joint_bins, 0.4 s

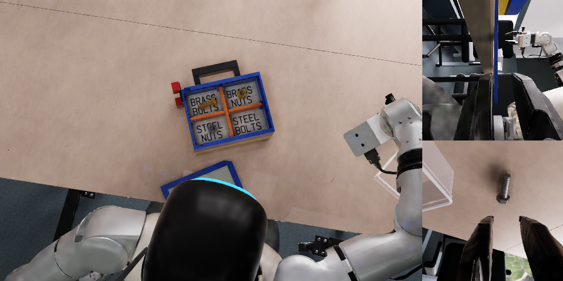R joints -95 -68 105 26 -12 -23 55, 344 -273 72, 23 -24 -94, 70 71 -1, 24. L joints 41 44 -44 9 -97 -11 -73, 15 102 7, 79 -62 0, 0 0 100, 17. Camera 56 7 920, 17 6 -98, 30 -95 0

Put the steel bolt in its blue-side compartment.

139 136 130 132 125 137 119 106 128 128 128 128 128 128 128 51
